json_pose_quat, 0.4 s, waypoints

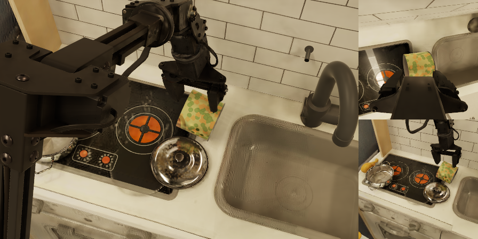R 388 -38 84, 0 -20 -98, -5 -98 20, 55. Camera 18 -160 653, 48 20 -85, 38 -93 0
{"arm": {"position": [0.388, -0.038, 0.084], "rotation": [0.100, 0.995, -0.026, 0.003], "gripper": 0.055}}

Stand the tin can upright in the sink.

{"arm": {"position": [0.385, -0.056, 0.079], "rotation": [0.086, 0.996, -0.033, 0.001], "gripper": 0.056}}
